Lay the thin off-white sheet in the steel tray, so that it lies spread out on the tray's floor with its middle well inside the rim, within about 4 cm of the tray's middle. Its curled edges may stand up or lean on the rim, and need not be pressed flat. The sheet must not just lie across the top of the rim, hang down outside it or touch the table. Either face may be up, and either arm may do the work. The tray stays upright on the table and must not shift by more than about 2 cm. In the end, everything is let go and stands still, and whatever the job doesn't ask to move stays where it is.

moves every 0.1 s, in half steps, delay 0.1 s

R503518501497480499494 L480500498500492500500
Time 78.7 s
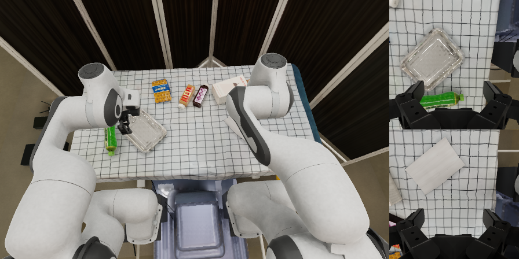C566 R551691350500600500504500400085e557607232 L427691345501600499507499400085e433607226

R504536505497458497494 L459500497500486500500
R507566508494426494487 L428500492500474500500
R510590511493404492491 L401500488500466500500
R512608511491390490484 L386500480501462502500
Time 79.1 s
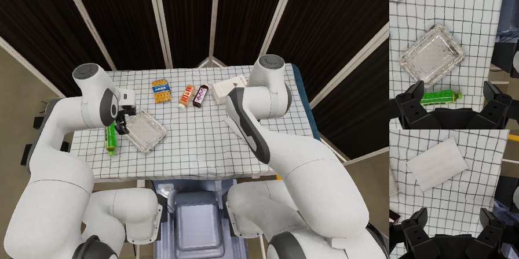C566 R551695351502600499526498403073e558605235 L422691344502600499514499401085e434607226

R512614511489382491490 L383500475501460502500
R512612511489380491484 L386500468499460503500
R510610511489380491490 L391500464499458503500
R510608511491378490484 L393500457499458503500
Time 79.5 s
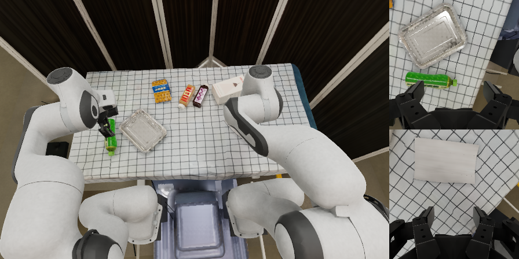C566 R553710353508600497574492433054e562602244 L405691341502600500532499405085e436607227

R510608511491378490491 L396500452499458503500
R509608510491378490484 L398498445499458503500
R509610510489378491490 L400498440499458503500
R509610510489378491491 L405498434499458503500
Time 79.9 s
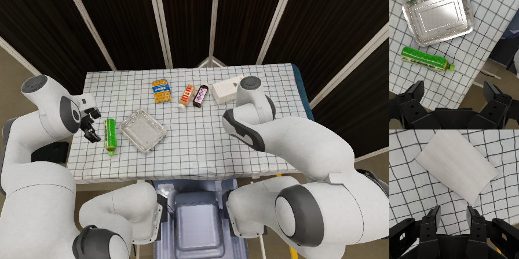C566 R554725355514599499598486488035e563600256 L390692335502600500551499414085e439607227

R510610511489378491500 L409498429499460503500
R509598510491392490500 L423498433498464501500
R509586508491406492500 L436498439498468501500
R505558503494438494500 L463498457498478501500
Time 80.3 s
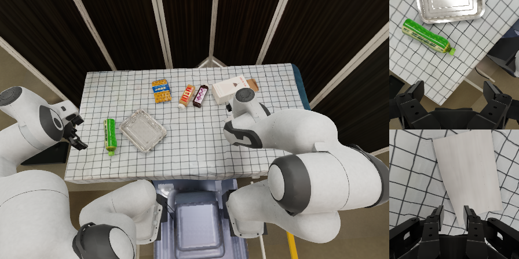C566 R556739357517598504588483544030e561599269 L376692326502600501567499425085e442607227

R501534502495464497500 L481498473498488501500
R500516500497482499500 L495498485498494501500
R499506503500490500500 L500498487
R499502503500492500500 L501498489
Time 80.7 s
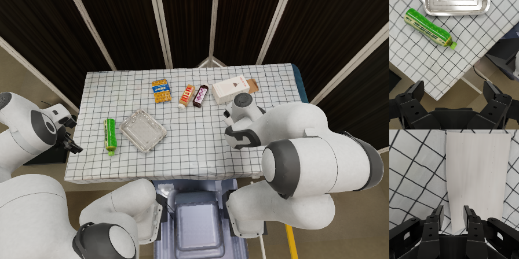C566 R556745357518598505578483560030e559599276 L373692323502600501571499430085e443607227

R501502502500494500500 L501498489
L501498489
L501498491
L502500493
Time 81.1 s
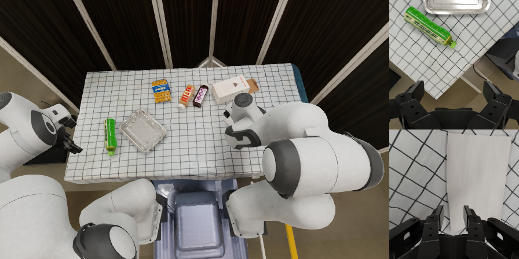C566 R556745357518598505577483562030e559599276 L373691322501600500572499430085e443608227

L501500496
hold
hold
hold
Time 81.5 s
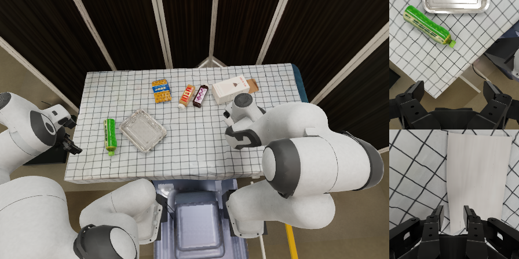C566 R556745357518598505577483562030e559599277 L373691321502600500572499431085e444608226

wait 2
R502536499
R505574496
R508598493499502498500
R509610489
R510592492497506499500
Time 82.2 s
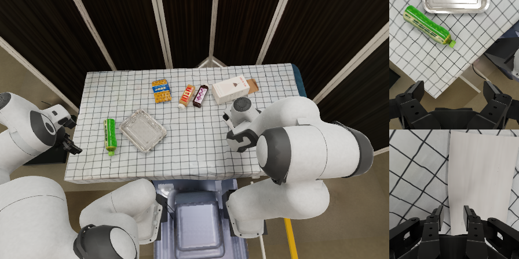C566 R556752356518598507575482563030e557601285 L373691321502600500572499431085e444608226

R509570501499506498500
R508542510500506500500
R506524511
R504510511502506499470
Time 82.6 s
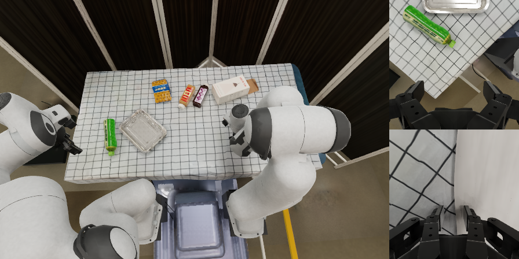C566 R557763355518598505576483563030e554605298 L373691321502600500572499431085e444608226

R502504508502506499470
R502500506502504499473
R501500504502504499483
R503500501502504499491
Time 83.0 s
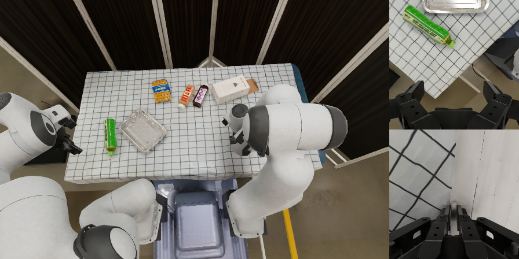C566 R557764356518598505576482563009e553606300 L373691321502600500572499431085e444608226

R503500501502504499491
R501500502500504500491
hold
hold
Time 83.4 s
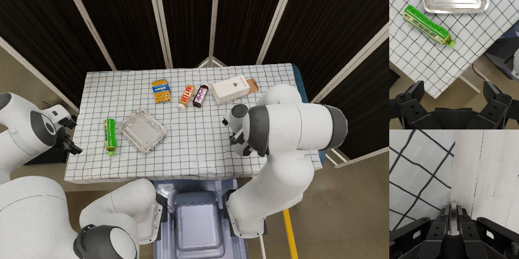C566 R557764356519598506576482562009e553606300 L373691321502600500572499431085e444608226

hold
hold
hold
hold
hold
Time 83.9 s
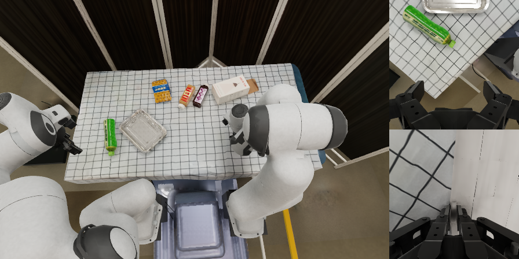C566 R558764356519598506577482561009e553606300 L373691321502600500572499431085e444608226

hold
hold
hold
hold
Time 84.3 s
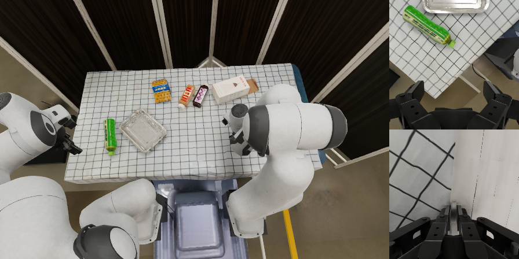C566 R557764356518598506577482561009e553606300 L373691321502600500572499431085e444608226

hold
hold
hold
hold
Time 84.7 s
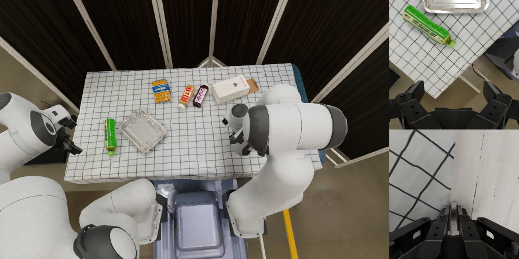C566 R557764356518598505577482561009e553606300 L373691321502600500572499431085e444608226

R493474498500498500491
R485450499501498502491
R468408498501496504491
R453372497502494506491
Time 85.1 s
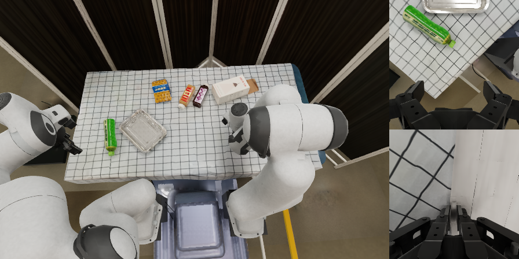C566 R556762357519598504577483562009e554605297 L373691321502600500572499431085e444608226

R429348494502492508491
R408336490503492510491
R381346490501490510491
R363362492501490510491
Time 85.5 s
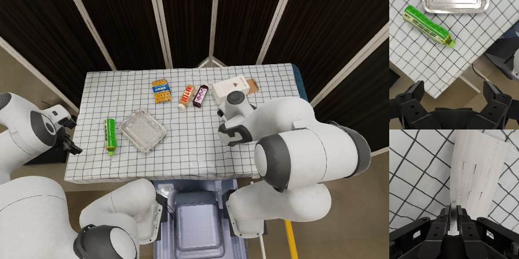C566 R547744359516599504575485564009e556600279 L373691321502600500572499431085e444608226

R349386503501490510491
R344408513501490508491
R339432523499492509491
R337448530498494507491
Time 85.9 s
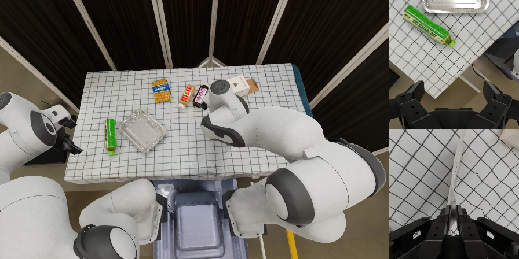C566 R525727360511599505572489569009e558599268 L373691321502600500572499431085e444608226

R334468539497496505491
R331484549497498503491
R329502556495498504491
R327514563495498504491
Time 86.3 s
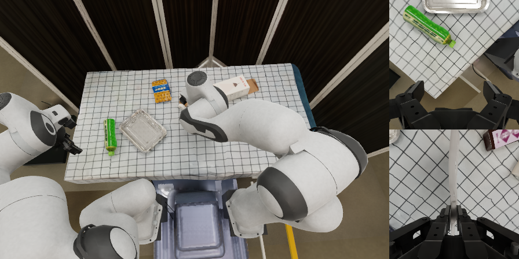C566 R500720363506600505569492572009e552599273 L373691321502600500572499430085e444608226

R328524567495498504491
R329530569497498503491
R328536571497498503491
R328538573497498503491
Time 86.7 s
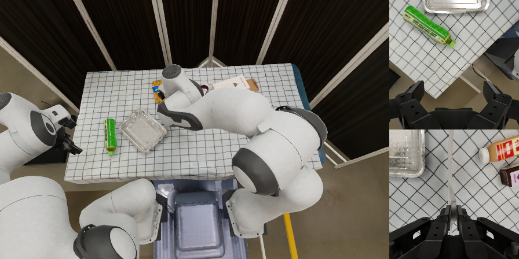C566 R476722371502600504565496575009e540603287 L373691321502600500572499430085e444608226

R340538569497500503491
R352538567497500503491
R378532559
R401526551498502501491
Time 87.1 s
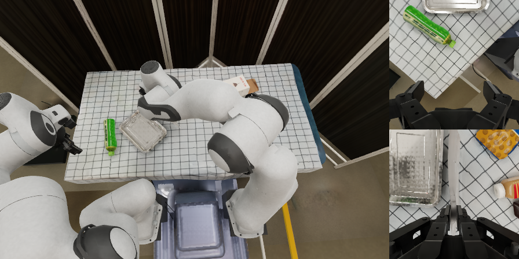C566 R453726378499600502563499578009e528611299 L373691321502600500572499430085e444608226

R437516538
R464508526
R483502518502506499491
R491498511503506497491
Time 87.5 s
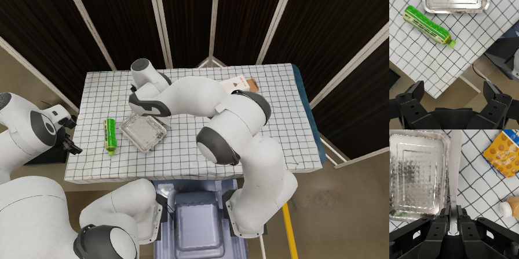C566 R444729382498600500562501579009e522617306 L373691321502600500572499430085e444608226

R496498508503506497491
R496498508503506497491
R498500507
R500502506
